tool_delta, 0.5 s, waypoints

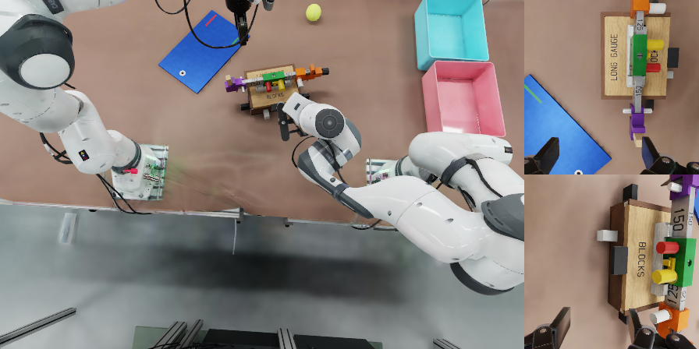R 128 877 424, -10 87 49, -17 -50 85, 61. L -68 738 641, -2 100 0, 19 1 -98, 84. Camera 1035, 0 98 22, 100 0 0

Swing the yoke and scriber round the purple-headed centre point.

R496497496499499501499 L496503496500500502501
